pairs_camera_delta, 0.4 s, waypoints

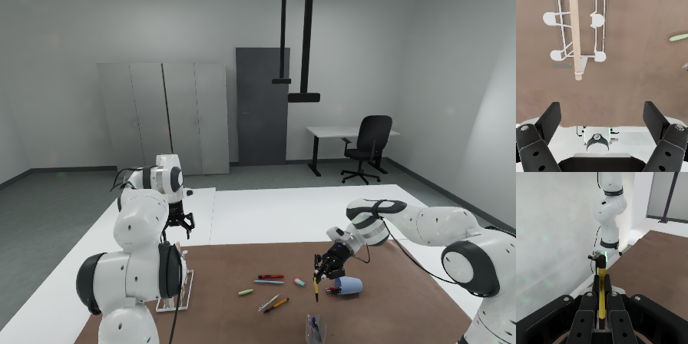R 211 381 958, -71 50 -50, -67 -24 71, 9. L -324 271 1072, 5 97 22, 99 -7 11, 88. Camera 976, 0 -93 -36

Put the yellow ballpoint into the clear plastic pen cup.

R: position x=+0 y=+90 z=+16 rotation rx=+0.9 ry=-1.8 rz=+4.7 grip=-9 | L: grip=+1
